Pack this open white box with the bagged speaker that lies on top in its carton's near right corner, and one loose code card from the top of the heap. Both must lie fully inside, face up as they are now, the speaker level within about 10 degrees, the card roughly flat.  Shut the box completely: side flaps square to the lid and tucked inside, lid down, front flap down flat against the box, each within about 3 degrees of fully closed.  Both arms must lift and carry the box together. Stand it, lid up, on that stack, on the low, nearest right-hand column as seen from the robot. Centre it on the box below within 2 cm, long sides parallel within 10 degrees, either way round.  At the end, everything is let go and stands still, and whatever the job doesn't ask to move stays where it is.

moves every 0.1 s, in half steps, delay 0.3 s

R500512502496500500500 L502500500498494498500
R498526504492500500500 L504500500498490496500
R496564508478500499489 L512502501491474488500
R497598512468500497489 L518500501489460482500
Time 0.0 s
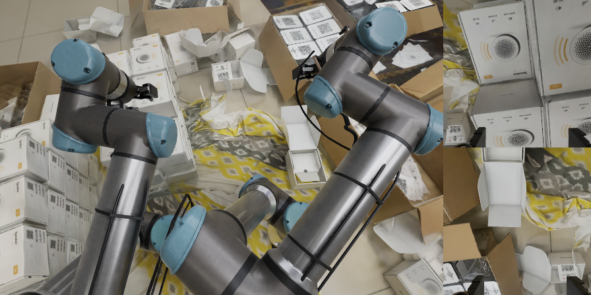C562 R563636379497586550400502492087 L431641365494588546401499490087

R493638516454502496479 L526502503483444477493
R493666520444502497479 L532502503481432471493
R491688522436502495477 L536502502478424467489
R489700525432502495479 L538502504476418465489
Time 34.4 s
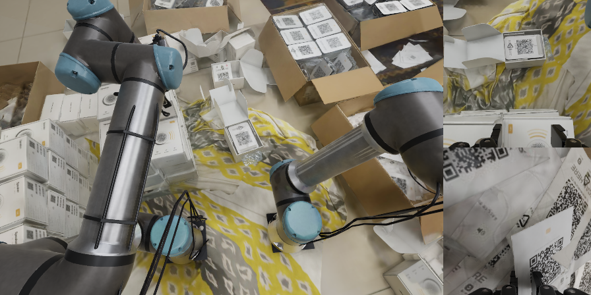C562 R682728363473586543433451556017 L453643367525597506524500403056

R458422544500500500488
R452430546500500500491
R464418536500500498493
R473406525500500498495
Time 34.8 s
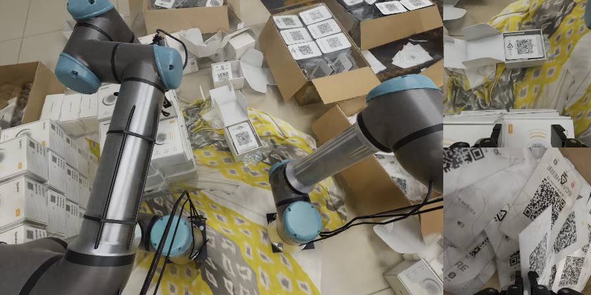C562 R679720367473586543433450556007 L453643367525597506524500403056

R485422515
R494440508
R498464504
R500480502
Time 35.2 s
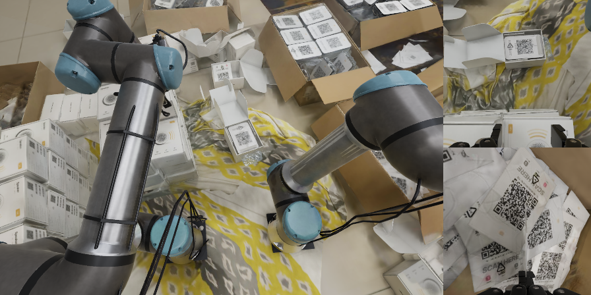C562 R675711371473586543433451556001 L453643367525597506524500403056

R500488502
R500492502
R500494502
R500496500
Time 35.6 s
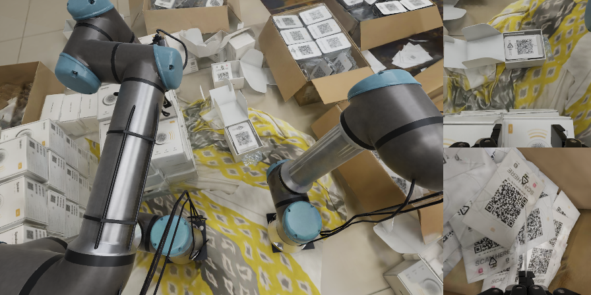C562 R674706372473586543433451556001 L453643367525597506524500403056

hold
hold
hold
hold
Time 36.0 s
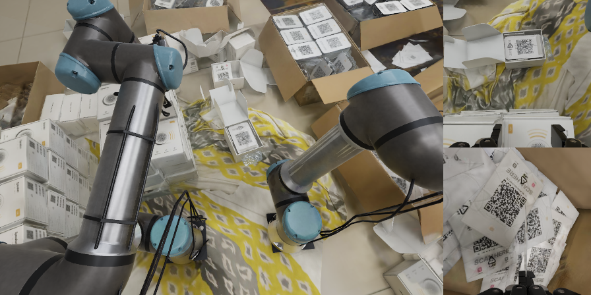C562 R674705372473586543433451556001 L453643367525597506524500403056

hold
R498490500
R496478500
R490442500502498502498
R486410501
R480374503502496502498
R474346501502494502498
R454342504502492504498
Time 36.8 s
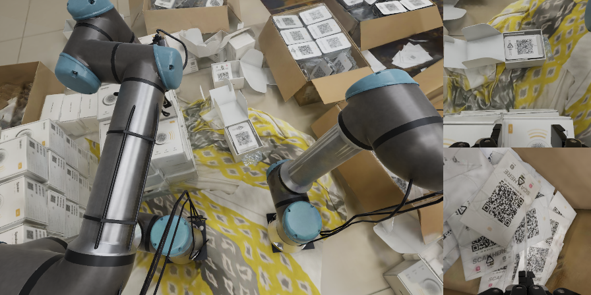C562 R673702372473586543433451556001 L453643367525597506524500403056

R436346505504488504498
R396376509506484508498
R364404510508478510498
R330438512509472512498
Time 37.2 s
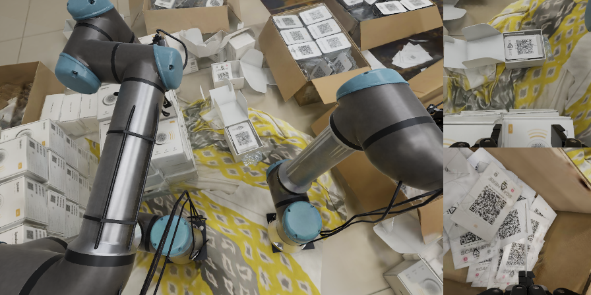C562 R670686372471585544433449554001 L453643367525597506524500403056

R304464515511468514498
R287482516511466516498
R277490516513464517498
R272498515513464517498
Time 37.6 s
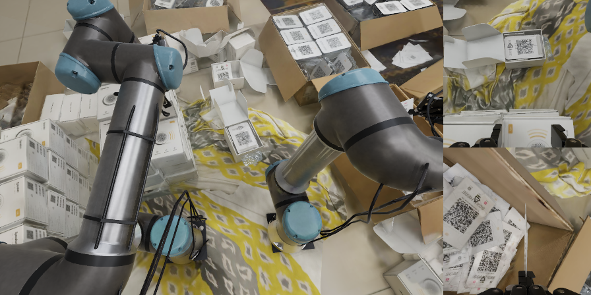C562 R656673373465583543430446546001 L453643367525597506524500403056

R270504515513464517498
R274512515513464517498
R276518514513464517498
R282528514513464515498
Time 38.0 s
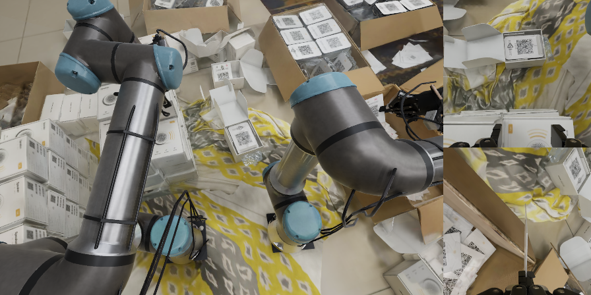C562 R629671375453578541428439533001 L453643367525597506524500403056

R286536512513466515498
R292548512511466516498
R296556511511466516498
R300562511511468516498
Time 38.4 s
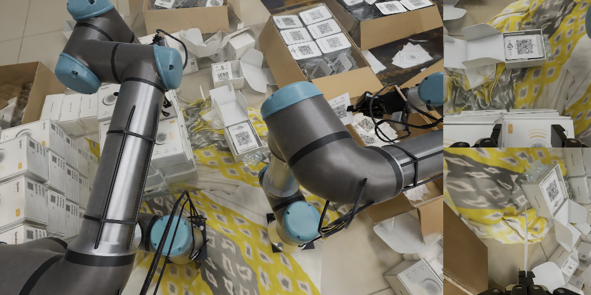C562 R603673377442572538429433519001 L453643367525597506524500403056

R302566511511468516498
R304568511511468516498
R304568511511468514498
R304568509511468514498
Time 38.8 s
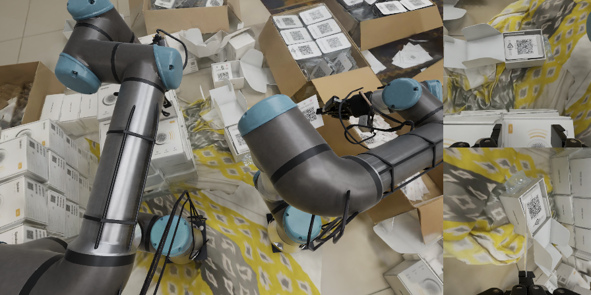C562 R578679379432566532431427506001 L453643367525597506524500403056

R304568509511468514498
R316566509511470514498
R328562508511472514498
R362550506507478512498
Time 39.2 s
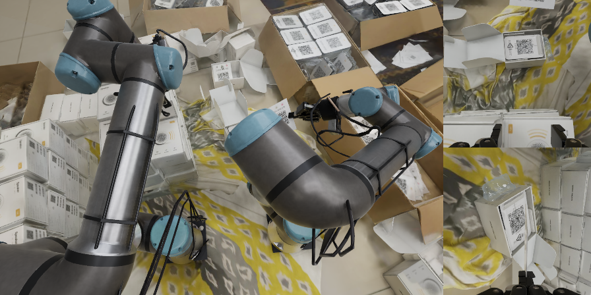C562 R555687381425561525436424494001 L453643367525597506524500403056

R394540503506484508498
R430526501502490506498
R458516500502494504498
R478510499
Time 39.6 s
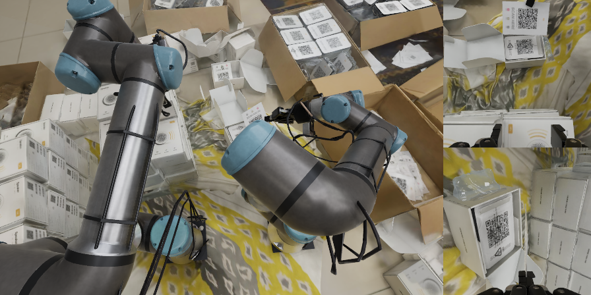C562 R534694382419556519441421483001 L453643367525597506524500403056

R490506500
R494504500
hold
hold
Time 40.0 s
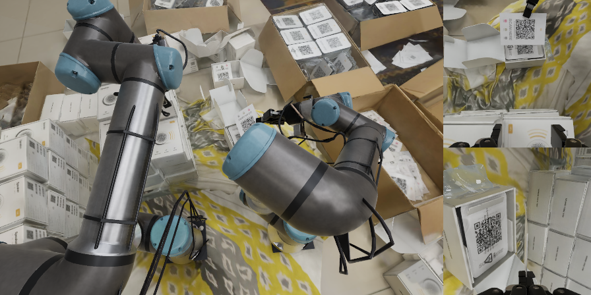C562 R528696382418554517443420480001 L453643367525597506524500403056

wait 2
R498506498
R498510498498498502498
R496524496494496506498
R494536494492492508498
R490550492491490512498
R488562491489488515498
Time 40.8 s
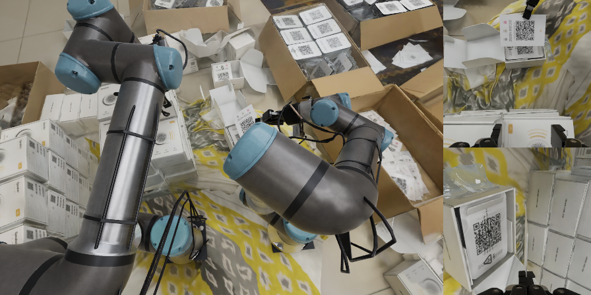C562 R527697382417554517444420480001 L453643367525597506524500403056

R488562493489490515498
R490560492491490514498
R492552494493494512498
R494544496494496510498
